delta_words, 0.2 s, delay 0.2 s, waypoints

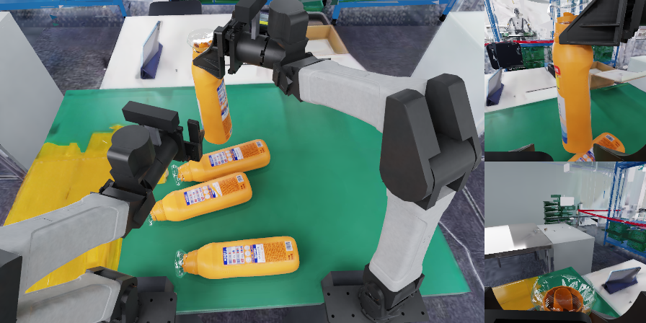R -78 372 547, -92 3 39, 39 3 92, 53. L -120 489 434, 29 10 95, 96 -1 -29, 74. Camera 736, 1 81 58, 100 -1 0

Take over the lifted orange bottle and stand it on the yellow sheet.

R left 14 up 14 near 30 tipaway 2 ccw 4 tipleft 4 close 40 L away 1 tipaway 0
